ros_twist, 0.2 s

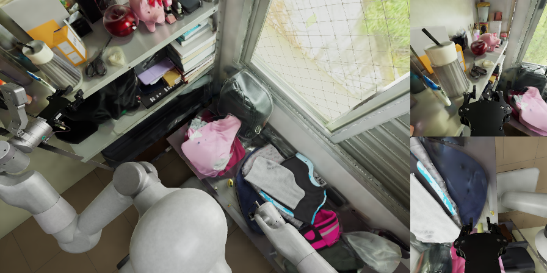R 269 -165 172, 0 0 -100, -99 12 0, 36. L 10 563 625, 84 49 -25, 50 -87 -1, 33. Camera 119 25 1201, 20 24 -95, 76 -65 0

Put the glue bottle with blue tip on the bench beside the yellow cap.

right_twist: {linear: {x: 0.000, y: 0.000, z: 0.000}, angular: {x: 0.00, y: 0.00, z: 0.00}}
right_gripper: {position: 0.036}
left_twist: {linear: {x: -0.042, y: 0.030, z: 0.019}, angular: {x: 0.00, y: -0.05, z: 0.12}}
left_gripper: {position: 0.035}
